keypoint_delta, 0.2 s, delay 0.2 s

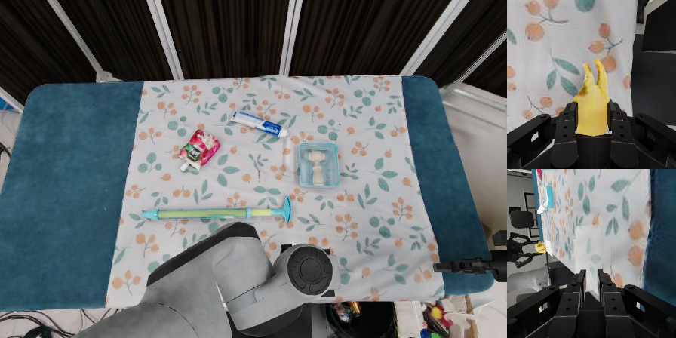R 502 818 57, -89 46 1, 46 89 -1, 15. L 89 792 35, 0 100 2, 4 2 -100, 30. Camera 867, 1 93 37, 100 -2 0

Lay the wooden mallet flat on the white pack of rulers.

R491433517511527500525529500 L506551503500500525501502465
